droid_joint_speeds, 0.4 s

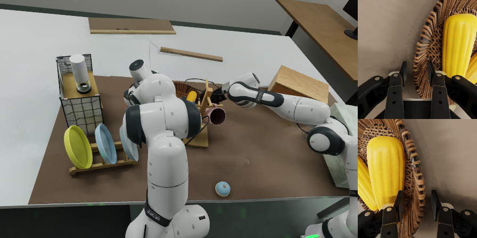R joints 18 56 16 -65 29 144 20, 722 115 31, 17 62 -77, -20 -74 -64, 42. L joints 10 29 -11 -101 -31 136 -2, 705 344 34, 21 -42 -88, 39 -79 47, 36. Camera -212 522 966, 64 -21 -74, -11 -98 18

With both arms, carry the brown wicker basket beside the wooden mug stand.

[-0.01, 0.00, 0.01, -0.01, 0.01, 0.00, 0.00, 0.51, 0.00, 0.00, 0.00, 0.00, 0.00, 0.00, 0.00, 0.59]
